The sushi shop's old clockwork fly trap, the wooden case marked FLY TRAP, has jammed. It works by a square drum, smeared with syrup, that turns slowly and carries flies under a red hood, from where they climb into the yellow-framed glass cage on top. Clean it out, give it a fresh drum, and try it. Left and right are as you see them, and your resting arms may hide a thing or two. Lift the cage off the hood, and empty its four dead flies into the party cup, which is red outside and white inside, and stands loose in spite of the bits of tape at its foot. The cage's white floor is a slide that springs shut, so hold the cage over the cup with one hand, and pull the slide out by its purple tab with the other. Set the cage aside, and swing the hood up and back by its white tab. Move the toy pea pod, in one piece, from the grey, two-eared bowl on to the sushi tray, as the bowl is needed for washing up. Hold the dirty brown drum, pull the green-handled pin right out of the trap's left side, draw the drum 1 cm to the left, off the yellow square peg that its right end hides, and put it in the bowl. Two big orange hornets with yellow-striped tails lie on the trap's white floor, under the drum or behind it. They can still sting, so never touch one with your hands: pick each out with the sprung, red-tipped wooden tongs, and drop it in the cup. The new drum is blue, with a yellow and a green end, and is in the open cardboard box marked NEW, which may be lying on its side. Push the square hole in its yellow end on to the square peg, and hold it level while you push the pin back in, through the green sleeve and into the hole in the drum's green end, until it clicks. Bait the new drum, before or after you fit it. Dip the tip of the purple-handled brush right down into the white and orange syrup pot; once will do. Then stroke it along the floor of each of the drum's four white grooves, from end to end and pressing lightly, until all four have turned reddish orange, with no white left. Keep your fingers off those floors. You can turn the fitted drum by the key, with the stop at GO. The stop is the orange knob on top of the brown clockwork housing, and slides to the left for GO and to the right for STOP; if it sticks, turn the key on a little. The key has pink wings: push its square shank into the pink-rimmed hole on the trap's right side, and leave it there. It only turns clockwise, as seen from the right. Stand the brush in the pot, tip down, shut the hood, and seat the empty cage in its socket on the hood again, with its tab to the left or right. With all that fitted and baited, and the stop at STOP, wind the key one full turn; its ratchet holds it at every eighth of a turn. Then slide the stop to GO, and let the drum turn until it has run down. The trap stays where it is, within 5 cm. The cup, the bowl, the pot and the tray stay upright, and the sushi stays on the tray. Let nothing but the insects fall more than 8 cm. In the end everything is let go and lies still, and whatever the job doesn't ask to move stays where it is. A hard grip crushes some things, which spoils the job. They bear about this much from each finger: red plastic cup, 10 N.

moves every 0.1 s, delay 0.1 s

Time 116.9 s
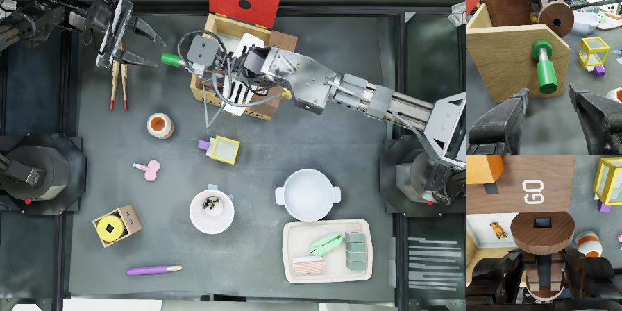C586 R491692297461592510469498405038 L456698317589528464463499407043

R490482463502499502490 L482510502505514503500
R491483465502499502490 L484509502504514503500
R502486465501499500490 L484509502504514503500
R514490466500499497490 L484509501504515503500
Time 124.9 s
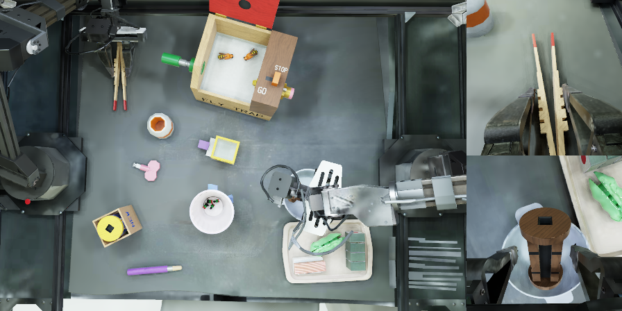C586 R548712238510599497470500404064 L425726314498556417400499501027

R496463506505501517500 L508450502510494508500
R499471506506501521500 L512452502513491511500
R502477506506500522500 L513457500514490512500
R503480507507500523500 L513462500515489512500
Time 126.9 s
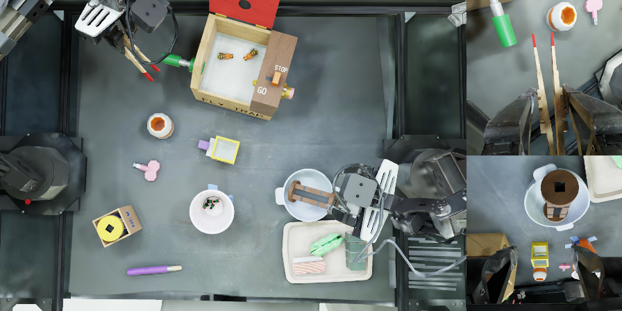C586 R550689244448584516468498405064 L444679316503595468457472414027

L516473504509479499500
L516473504508478499500
L516474503508479498500
L516474503507478498500
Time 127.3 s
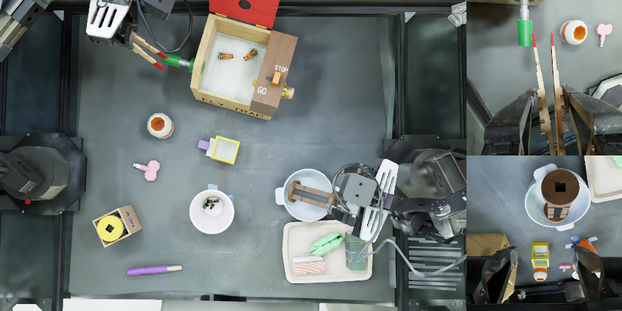C586 R550689244448584516468498405064 L450672316507597478486479403027

L516474503507478497500
L516474503506478497500
L516474503506478496500
L515475503505478496500
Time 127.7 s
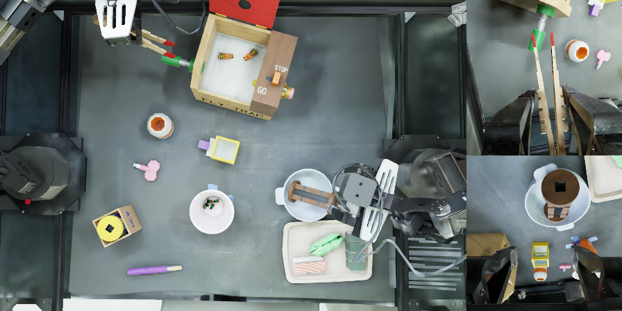C586 R550689244448584516468498405064 L454667316511598485510484402027

L516476504505478496500
L516476503505478495500
L516478503504478495500
L515479503503478495500
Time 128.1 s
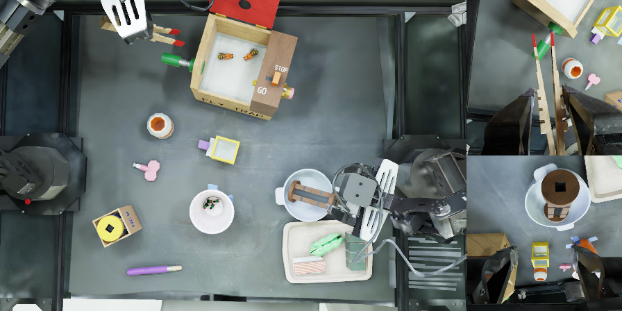C586 R550689244448584516468498405064 L458662317515598492537487408027

L515479503503478495500
L515481504502478494500
L516482503502478494500
L516484504501478494500
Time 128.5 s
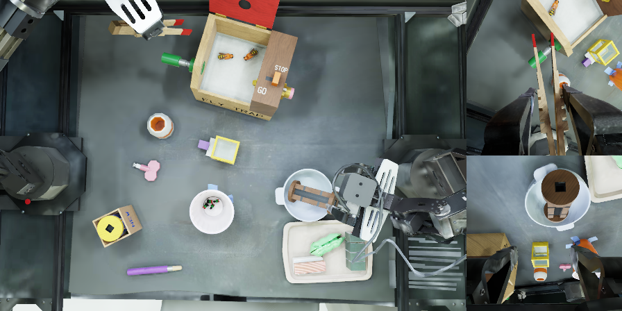C586 R550689244448584516468498405064 L463657317520598499563486424027

L517485504501478494500
L516486504500478494500
L517488504499478495500
L516489504499478495500
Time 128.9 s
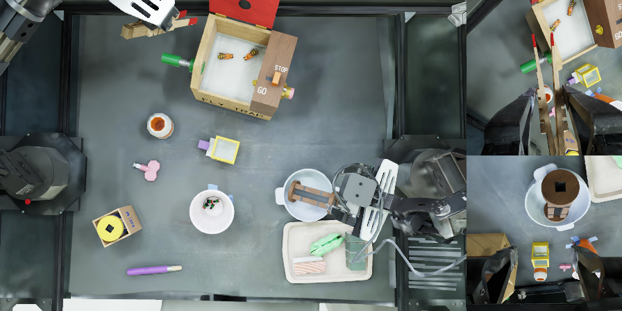C586 R550689244448584516468498405064 L468654317524597504581482444027

L516490504499478494500
L516491504498478494500
L516491505498478494500
L516491505498478494500
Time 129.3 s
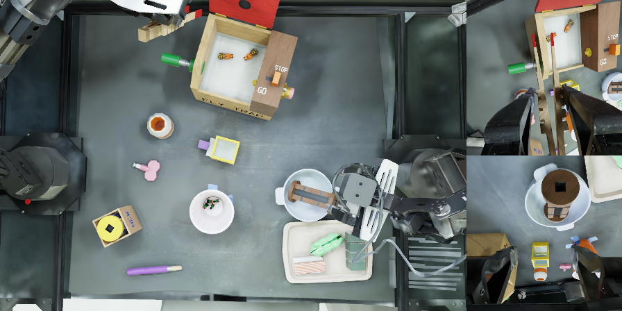C586 R550689244448584516467498405064 L472652317527596507592476470027

L516492504498479494500
L516493504498479494500
L515494505497479494500
L516494505497479494500
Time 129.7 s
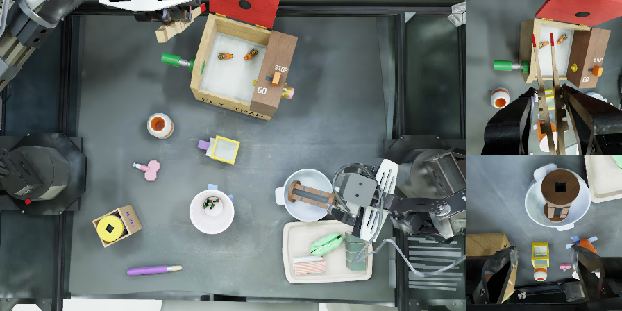C586 R550689244448584516467498405064 L477651317530595510596471496027

L516494504497479493500
L516496504496479494500
L515495503496479494500
L515496504496478494500
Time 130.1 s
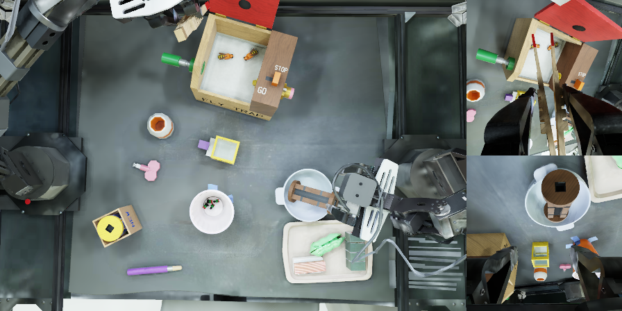C586 R550689244448584516467498405064 L481651318531594512592467520027

L516496504496479494500
L516497504496479494500
L515497504496479493500
L515499504496479493500
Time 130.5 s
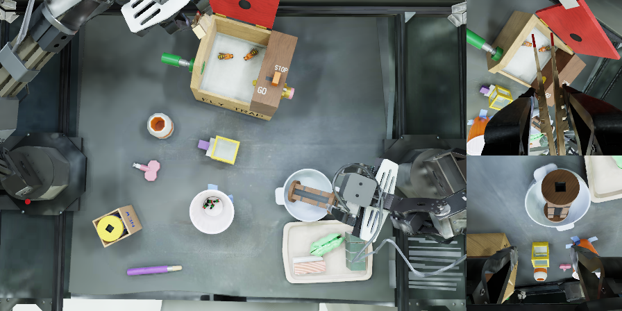C586 R550689244448584516467498405064 L486652318533593515579464550027

L515499504496479493500
L515501504495479494500
L515501503495479495500
L514502503495479495500
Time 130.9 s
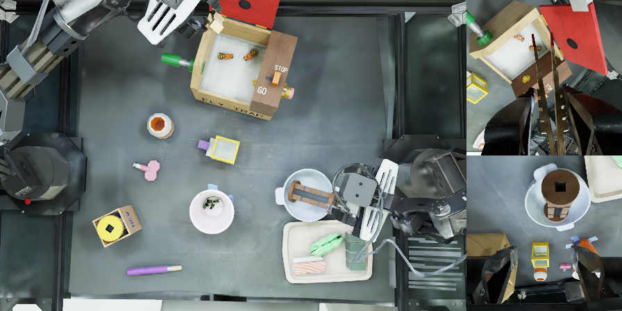C586 R550689244448584516467498405064 L490653318534593517563464569027

L514501503495480494500
L515502503495480493500
L515501504495479493500
L515503503494479494500
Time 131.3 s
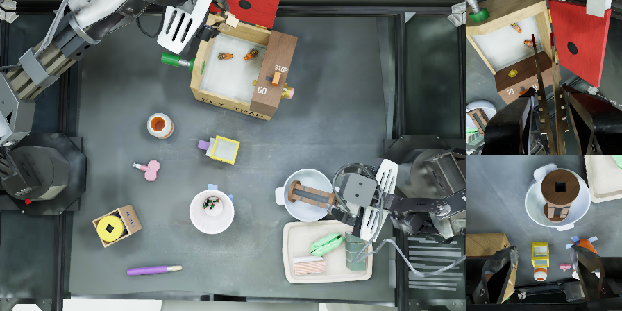C586 R550689244448584516467498405064 L494655319534592518541468585027

L515504503494480494500
L515504503495480494500
L515505503495479494500
L514505503495480495500
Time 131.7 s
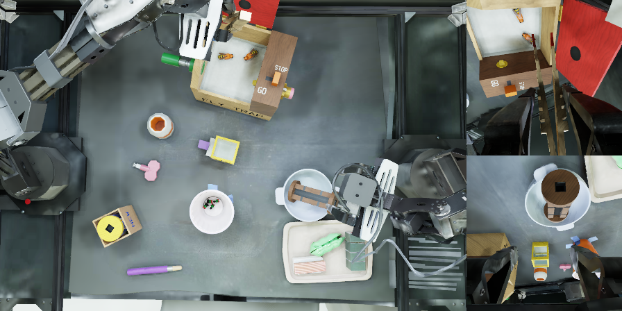C586 R550689244448584516467498405064 L498659319534592520512475596027

L513505503496483495500
L511503503497486496500
L509502503498489496500
L508502502498491497500
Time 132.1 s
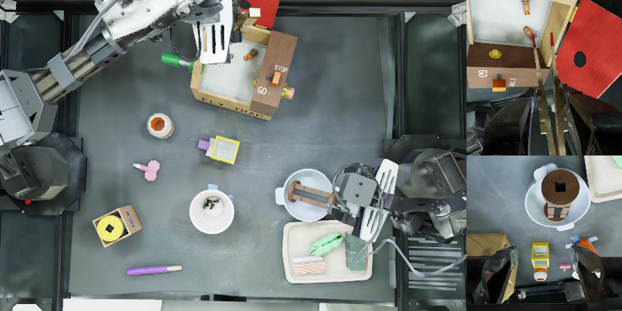C586 R550689244448584516467498405064 L502662319533592521493480598027

L507501502498492497500
L507503502498492497500
L508501502499491497500
L506500502500494497500
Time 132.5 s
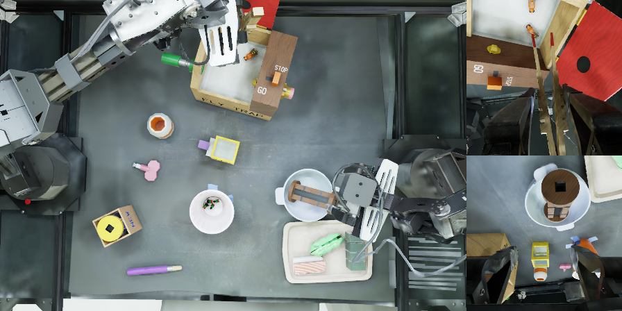C586 R550689244448584516467498405064 L503664319532592521484483597027

L504498502500497498500
L503496502
L502497502
L502495502
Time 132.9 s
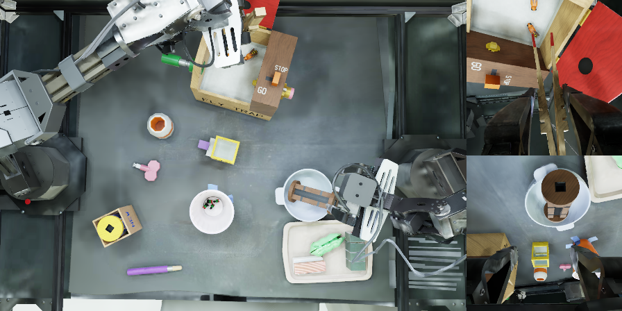C586 R550689244448584516467498405064 L504665319532592521481484597027

L502494503
L502495502
L501498501
hold
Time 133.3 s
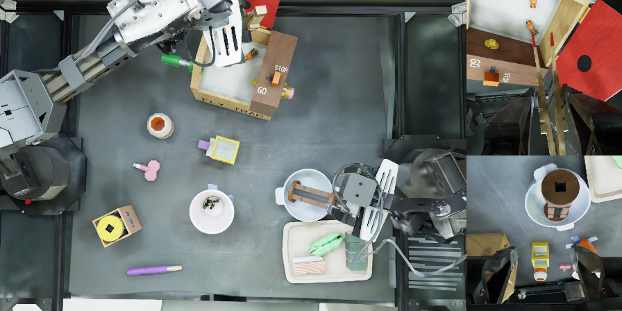C586 R550689244448584516467498405064 L504664319533592522481484597027

hold
L500512501499497499500
L499524502498493498500
L496530501498494499500
L492524502
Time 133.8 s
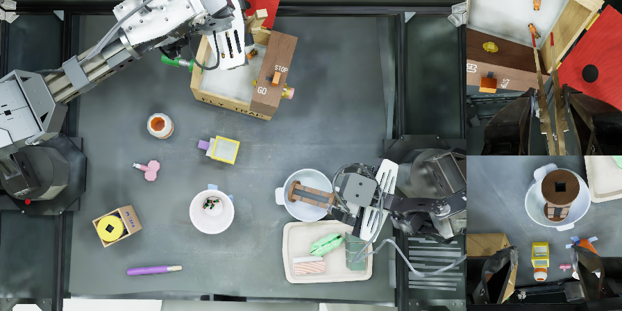C586 R550689244448584516467498405064 L505671320533592522476486596027

L490517502
L491510502
L492506503
L492506503
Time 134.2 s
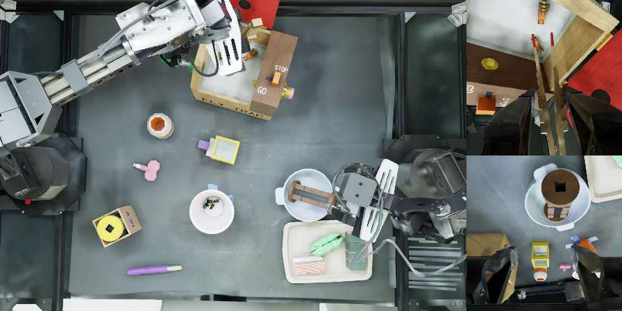C586 R550689244448584516467498405064 L503679320532592521474487596027

L493505502
L493504502
L493503502
L493503502
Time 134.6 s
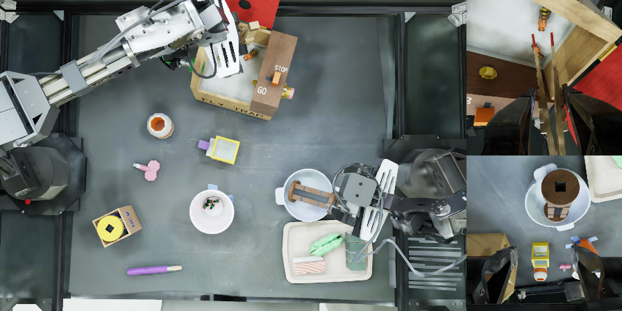C586 R550689244448584516467498405064 L502683320532592522474487596027

L493502502
L494501502
L495498502
L495496502
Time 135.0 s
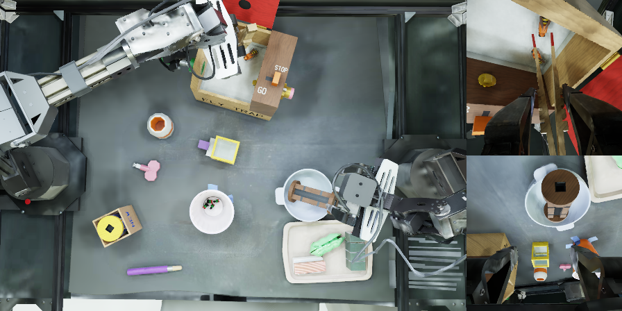C586 R550689244448584516467498405064 L502685320533592522474487596027

L495495501
L495495501
L495494501
L497496501
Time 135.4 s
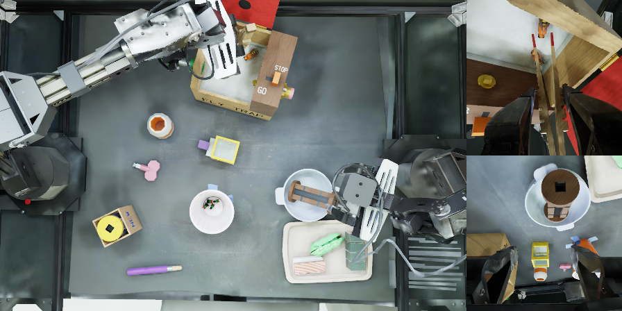C586 R550689244448584516467498405064 L501685321533592522474487596027

L498498501
hold
hold
hold
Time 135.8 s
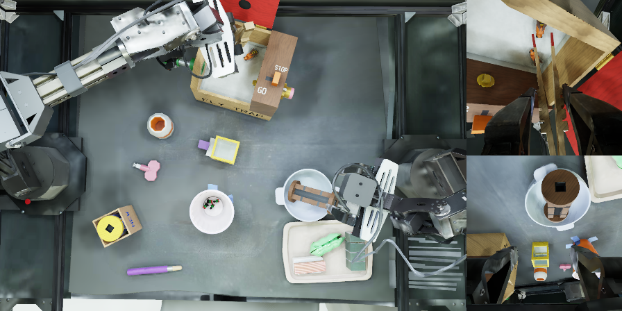C586 R550689244448584516467498405064 L500684321533592522474486596027

hold
L498501498
L496503496
L496502496
L498505497
L499507498
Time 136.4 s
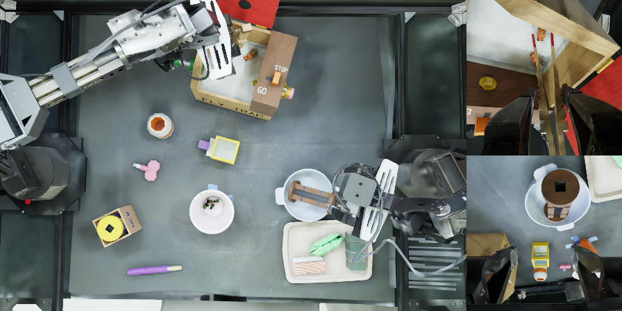C586 R550689244448584516467498405064 L499685320533592522474486596027

L500506499
L500506499
L499506500
L499507500
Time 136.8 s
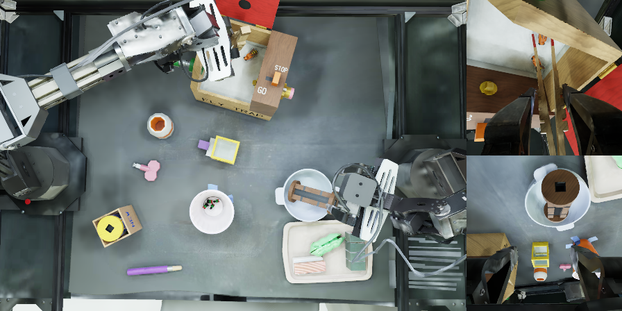C586 R550689244448584516467498405064 L499687320533592522474486596027

L499507500
L499507500
L499508501
L500500500500500500500
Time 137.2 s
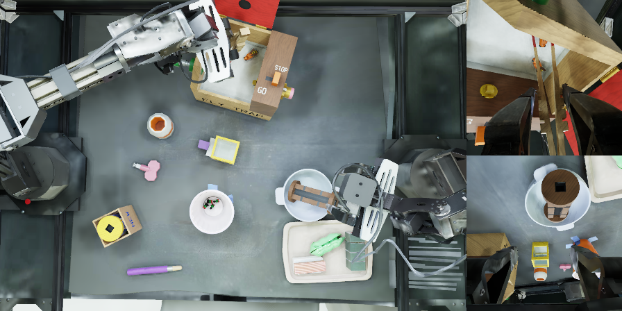C586 R550689244448584516467498405064 L499688320534591523474486596027

L500500500
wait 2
L501500500500500500490
hold
L501501501500500500484
